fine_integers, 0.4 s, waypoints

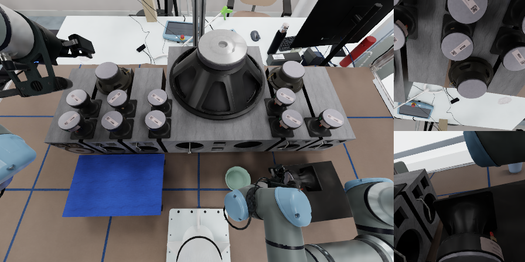R 218 -351 179, 24 -82 -52, -96 -12 -26, 87. L 516 341 496, 59 16 -80, -27 96 0, 87. Camera 165 11 811, 39 -1 -92, -1 -100 1
21778,-35135,17924,16783,-17163,11883,8744,51613,34103,49590,-3358,24710,1073,8735

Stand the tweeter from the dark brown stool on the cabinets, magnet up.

22484,-37450,16598,16795,-17176,11878,8749,51613,34094,49585,-3355,24708,1075,8758
